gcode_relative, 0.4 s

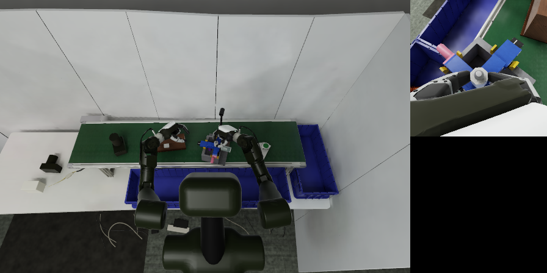R 460 -32 127, -31 55 -78, 89 46 -3, 22, tips -5 126 170, -7 167 176, -15 118 112, -34 121 109, -54 124 107. L 469 134 195, -22 -82 -53, 97 -26 -1, 40, tips 6 123 169, 8 183 172, 20 125 109, 38 127 108, 58 129 106. Camera -161 9 1270, 51 2 -86, -1 -100 -2

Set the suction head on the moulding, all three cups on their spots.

T1 G91 G1 X1.5 Y0.4 Z2.4 A0.1 B-0.5 C0.0 S42.1
T1 M100 (thumb) -0.7 -4.2 1.7
T1 M100 (index) -0.3 5.7 1.7
T2 G91 G1 X0.0 Y0.0 Z0.0 A0.0 B0.0 C0.0 S46.4
